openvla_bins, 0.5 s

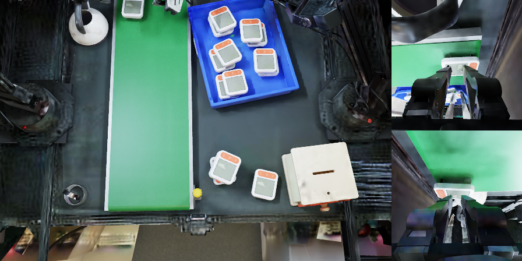R -118 -388 1005, -71 12 69, -6 97 -24, 11. L -262 -396 1001, 53 25 81, 8 -97 25, 14. Camera 989, 0 -24 -97

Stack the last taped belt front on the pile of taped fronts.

114 135 159 128 128 127 44 140 135 159 128 128 128 60
